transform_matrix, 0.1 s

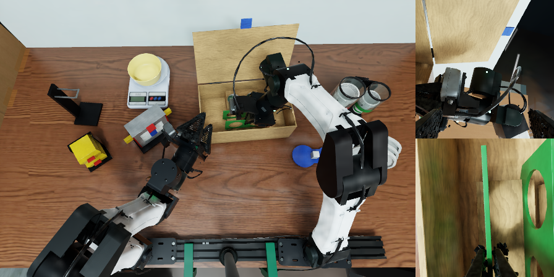R 389 -73 84, -5 42 -91, 100 9 -1, 3. L 329 57 208, 87 -49 7, 6 24 97, 63. Camera 64 34 799, 35 3 -94, 1 -100 -3
right matrix: -0.072 0.996 -0.049 0.389 0.903 0.086 0.422 -0.073 0.425 -0.014 -0.905 0.084; gripper: 0.003
left matrix: 0.489 0.058 0.870 0.329 0.840 0.237 -0.488 0.057 -0.235 0.970 0.067 0.208; gripper: 0.063

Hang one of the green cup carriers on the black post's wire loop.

right matrix: -0.073 0.996 -0.047 0.392 0.902 0.086 0.422 -0.072 0.425 -0.012 -0.905 0.106; gripper: 0.000
left matrix: 0.476 0.045 0.878 0.298 0.840 0.272 -0.470 0.009 -0.260 0.961 0.092 0.223; gripper: 0.052
